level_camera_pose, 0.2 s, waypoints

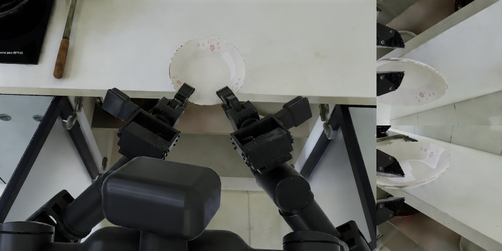R 88 891 580, -26 53 81, 36 83 -43, 6. L -7 890 586, 32 53 79, 41 -83 39, 6. Camera 1323, 0 87 49, 100 0 0
R522723395474553581536583457006 L498722397532553579541417539006

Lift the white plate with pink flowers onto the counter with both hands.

R523720402474554580536582456000 L500720403532554578541418540000
